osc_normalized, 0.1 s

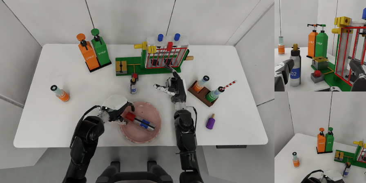R 485 -134 130, 46 88 13, 88 -47 6, 99, tips 0 87 186, 2 211 176, 0 118 110, -25 125 117, -49 124 113. L 322 16 40, -22 -40 -89, 88 -47 -1, 54, tips 6 113 192, 5 185 187, 10 119 114, 34 124 118, 58 125 113. Camera 151 2 717, 40 -3 -92, -2 -100 3

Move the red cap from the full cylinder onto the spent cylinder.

[0.000, 0.000, 0.000, 0.000, 0.000, 0.000, -1.00, 0.000, 0.000, 0.000, 0.000, 0.000, 0.000, 0.000, 0.000, 0.000, 0.000, 0.000, 0.000, 0.000, 0.000, 0.000, -0.003, -0.011, -0.014, 0.000, 0.000, 0.000, -0.09, 0.000, 0.000, 0.000, 0.000, 0.000, 0.000, 0.000, 0.000, 0.000, 0.000, 0.000, 0.000, 0.000, 0.000, 0.000]
